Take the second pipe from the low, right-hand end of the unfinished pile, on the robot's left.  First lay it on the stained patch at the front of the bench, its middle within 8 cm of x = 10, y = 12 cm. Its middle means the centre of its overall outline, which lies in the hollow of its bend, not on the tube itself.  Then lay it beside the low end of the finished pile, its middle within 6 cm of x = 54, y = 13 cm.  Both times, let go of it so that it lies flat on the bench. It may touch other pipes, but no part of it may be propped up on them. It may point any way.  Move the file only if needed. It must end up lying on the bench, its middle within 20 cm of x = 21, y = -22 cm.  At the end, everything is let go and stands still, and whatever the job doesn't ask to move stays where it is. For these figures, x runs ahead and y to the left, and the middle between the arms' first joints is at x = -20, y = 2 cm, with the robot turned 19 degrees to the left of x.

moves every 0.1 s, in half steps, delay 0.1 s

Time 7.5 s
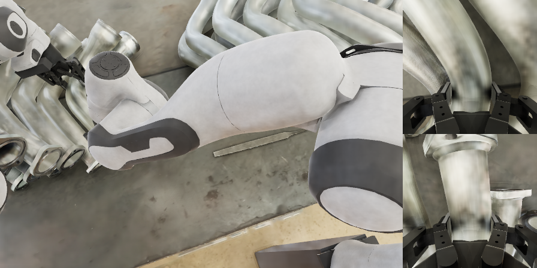C565 R436667329469595502436481425053e550558282 L404672376530595490405529492055e406586267

R515426500 L512428501
R513438497 L509440498
R511448497 L507450498
R511454497 L507456496
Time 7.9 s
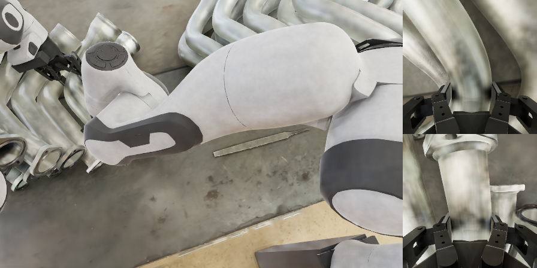C565 R437664330469595502436481426053e551556281 L404668377530595490405529492055e406586267

R511454497 L505456497
R511454497 L505456497
R509456496 L505458497
R507464496 L503466497
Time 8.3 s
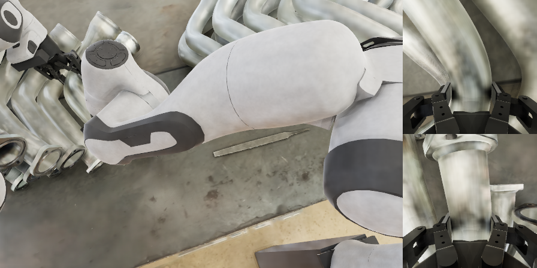C565 R437661330469595503436481425053e552555280 L405665377530595490405529492055e406584267

R505476495 L503480497
R504492495 L501496496
R502504494 L499508496
R499510496 L498514499
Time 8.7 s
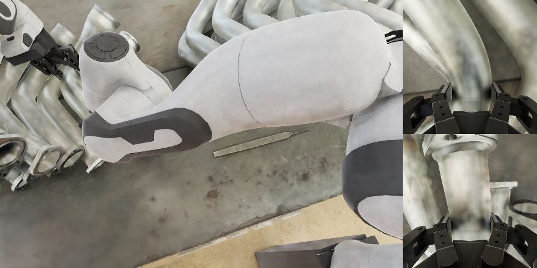C565 R438657329469595503437482425053e554552279 L406661376530595489405529491055e407582266

R498508499 L497512503
R495504503 L496506507
R494502507 L493502510
R492500506 L493500510
